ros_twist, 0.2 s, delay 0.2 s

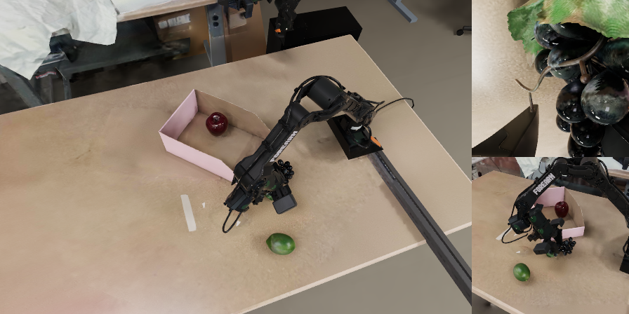R 273 98 47, -53 -18 -83, 10 -98 15, 34. Camera 535 447 878, -16 -50 -85, -95 31 0

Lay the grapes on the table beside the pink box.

twist: {linear: {x: 0.001, y: 0.003, z: 0.002}, angular: {x: -0.02, y: 0.04, z: -0.02}}
gripper: {position: 0.035}
